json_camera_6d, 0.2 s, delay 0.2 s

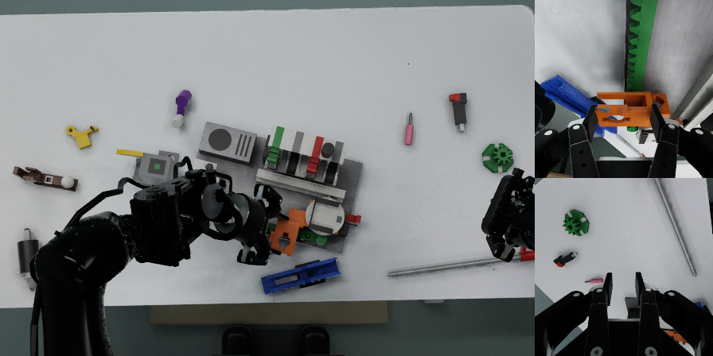R 377 58 1079, -10 -7 99, -40 92 3, 31. L 21 104 1189, 49 29 83, 24 -95 19, 62. Camera 1243, 0 -21 -98
{"right": {"position": [0.377, 0.058, 1.079], "rotation": [0.910, 0.397, 0.122, -0.403, 0.915, 0.025], "gripper": 0.031}, "left": {"position": [0.021, 0.104, 1.189], "rotation": [-0.840, -0.104, 0.532, 0.239, -0.952, 0.191], "gripper": 0.062}}

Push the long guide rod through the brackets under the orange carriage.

{"right": {"position": [0.402, 0.113, 1.122], "rotation": [0.975, 0.088, 0.204, -0.061, 0.989, -0.136], "gripper": 0.030}, "left": {"position": [0.021, 0.104, 1.190], "rotation": [-0.839, -0.104, 0.533, 0.240, -0.952, 0.191], "gripper": 0.021}}
